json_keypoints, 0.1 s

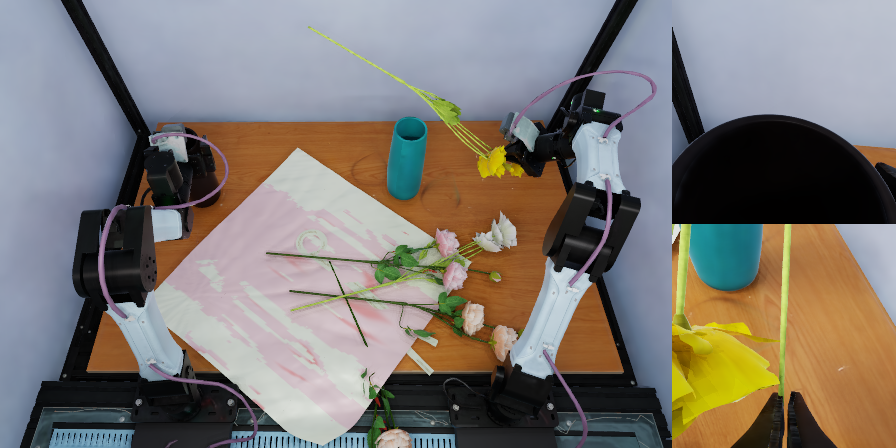R 514 -360 160, 42 58 -70, 89 -41 21, 2. L 528 363 184, 99 11 -13, 12 -99 0, 87. Camera -173 -5 959, 53 2 -85, 2 -100 -2
{"right": {"points": [462.8, -429.1, 243.7, 504.1, -355.5, 157.8, 523.5, -364.3, 162.2]}, "left": {"points": [409.4, 349.7, 198.6, 533.9, 310.1, 183.6, 521.4, 416.8, 183.4]}}

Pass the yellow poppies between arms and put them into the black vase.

{"right": {"points": [424.1, -416.0, 277.0, 459.0, -340.3, 190.1, 477.5, -346.4, 194.5]}, "left": {"points": [386.4, 346.4, 199.1, 510.8, 306.4, 183.1, 498.4, 413.7, 183.1]}}
